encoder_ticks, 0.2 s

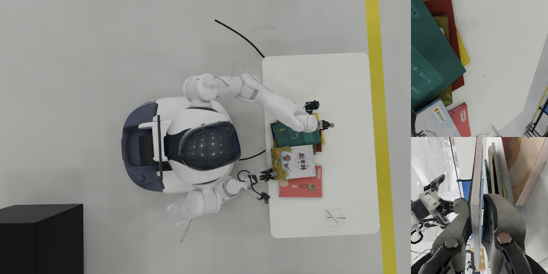R joints -124 -68 75 -109 8 -14 -8, 385 -154 56, 97 23 -4, -4 0 -100, 5. L joints 45 -84 -48 -70 -82 50 61, 615 85 118, 59 -1 -81, 81 -2 59, 125. Camera 2 -28 2010, 1 4 -100, 100 -3 1
638,1271,2897,805,2142,1888,1953,5,2556,1087,1506,1257,1111,2622,2737,125

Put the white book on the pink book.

633,1307,2972,781,2220,1934,1968,0,2556,1087,1506,1257,1111,2622,2737,126
